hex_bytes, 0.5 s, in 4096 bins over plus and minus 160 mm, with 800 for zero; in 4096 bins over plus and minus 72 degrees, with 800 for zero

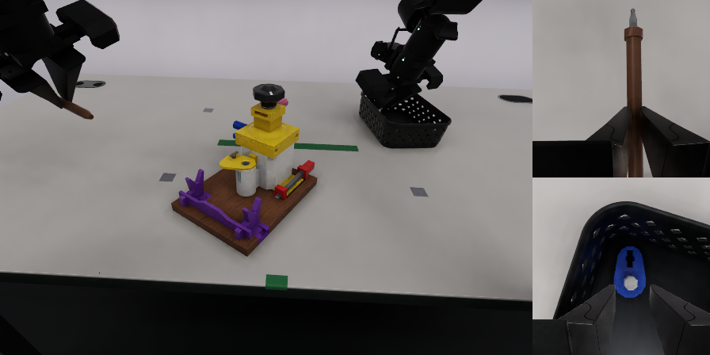R 276 257 630, -13 92 36, 93 -1 36, 29. L -269 149 368, -17 90 41, 56 -25 79, 11. Camera 301, 1 60 80, 100 -2 0

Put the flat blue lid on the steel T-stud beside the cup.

7F77FD8AB800800800A87800800800800800800FFF
